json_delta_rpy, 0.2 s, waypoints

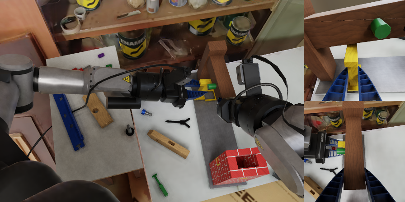R 490 16 168, 38 46 -80, 76 -65 -1, 40. L 523 108 58, 72 -62 -30, -65 -76 -2, 18. Camera 152 -21 775, 29 28 -91, 69 -72 0

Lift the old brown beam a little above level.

{"right": {"position": {"x": 0.0, "y": 0.0, "z": -0.1}, "grip": 0.00}, "left": {"position": {"x": -0.2, "y": 0.2, "z": 0.7}, "rotation": {"roll": 0.3, "pitch": 0.2, "yaw": 0.0}, "grip": 0.00}}
